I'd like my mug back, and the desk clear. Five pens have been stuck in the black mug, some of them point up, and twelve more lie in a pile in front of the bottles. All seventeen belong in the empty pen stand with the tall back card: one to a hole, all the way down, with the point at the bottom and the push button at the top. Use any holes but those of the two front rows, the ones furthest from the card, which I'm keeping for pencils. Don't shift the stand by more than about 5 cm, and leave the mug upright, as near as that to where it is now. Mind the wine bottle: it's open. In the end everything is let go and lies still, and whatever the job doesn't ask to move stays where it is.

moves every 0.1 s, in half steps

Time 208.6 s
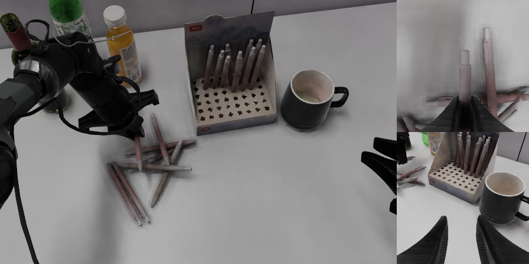C560 R566636319435536567572501569025 L473663343531595498593470521009

L515404496510498499492
L504440497
L494466503
L491474505
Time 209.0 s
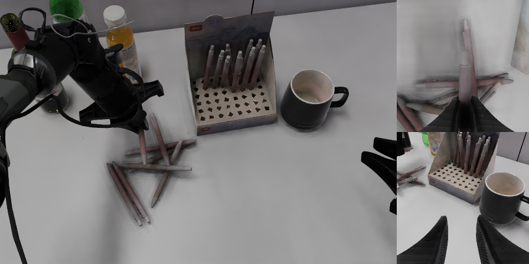C560 R566636319435536567572501569025 L475657342531595499593469520009

L491474505
L491474507
L491476507
L493482505
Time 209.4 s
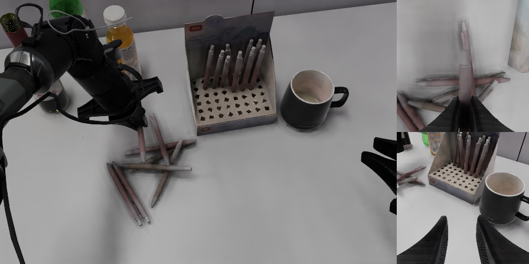C560 R566636319435536567572501569025 L475654343531595500593470520009

L496492503
hold
hold
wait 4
L515490506523500497492
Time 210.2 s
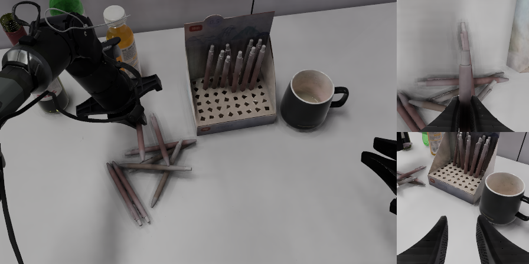C560 R566636319435536567572501569025 L475653343531595501593469520009

L532478514543502492492
L555462527576504488492
L578450536598508489492
L592448540611508496492
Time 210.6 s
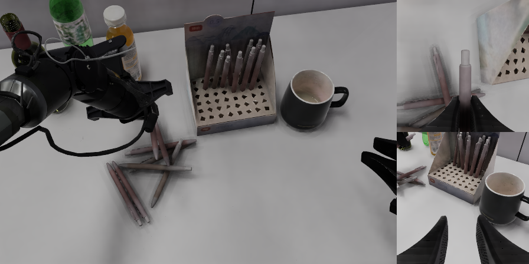C560 R566636319435536567572501569025 L483648346536586537592460504009

L595448543617506503492
L597454543617502513492
L598458541616498521492
L587470542612486535492
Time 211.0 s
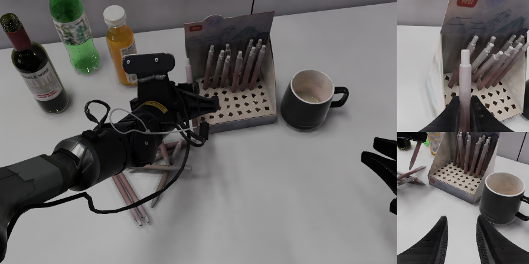C560 R566636319435536567572501569025 L500640353534548581593473477009

L580486537608476538492
L569494541594470535492
L560490548587466526492
L537492557557476513492
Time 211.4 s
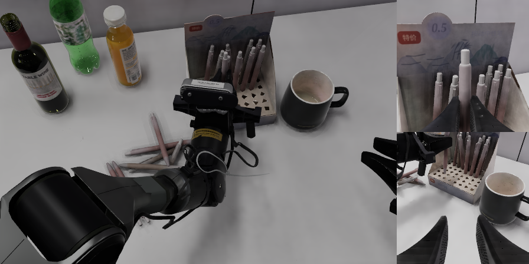C560 R566636319435536567572501569025 L514641360518506598598501482009

L516500563529484508492
L503506551512492504492
L495508542504496503492
L493512523
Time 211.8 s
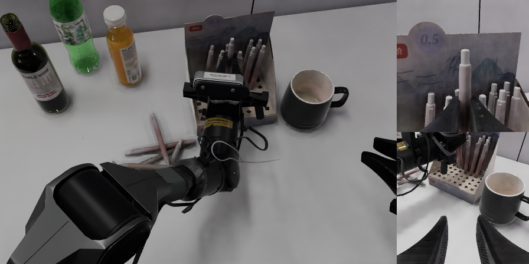C560 R566636319435536567572501569025 L515641369513497599599503487009

L497512510
L502510500
L504510497
L504510497
L504508497
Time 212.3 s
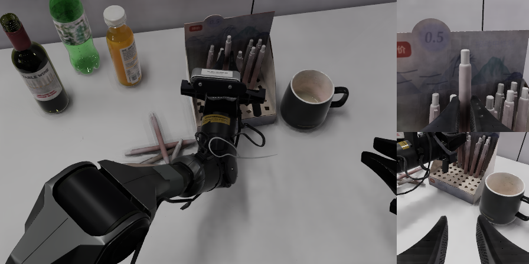C560 R566636319435536567572501569025 L515641370513497599599503487009

L503508496
L502508498
L502506498
hold
